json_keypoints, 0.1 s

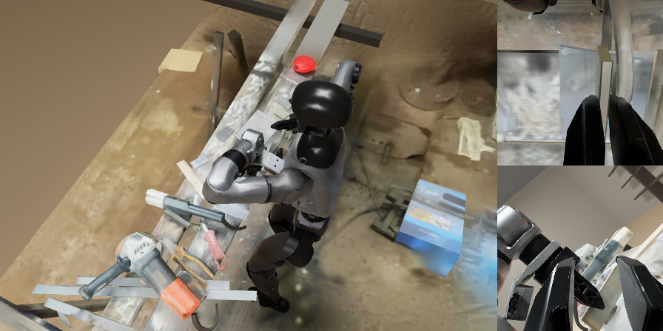R 135 -98 110, 66 71 25, 59 -28 -75, 26. L 145 54 45, -1 1 -100, -1 100 1, 6. Camera -124 682 1101, 23 -51 -83, -91 -41 0
{"right": {"points": [56.1, -183.4, 80.1, 121.3, -91.6, 127.7, 148.8, -104.7, 92.8]}, "left": {"points": [147.0, 53.1, 164.6, 145.1, 67.3, 44.8, 145.3, 41.3, 44.5]}}

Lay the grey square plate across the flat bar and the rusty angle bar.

{"right": {"points": [30.6, -185.1, 76.1, 113.4, -103.1, 112.8, 131.8, -116.7, 73.5]}, "left": {"points": [147.0, 53.1, 164.4, 145.1, 64.4, 44.5, 145.3, 44.4, 44.3]}}
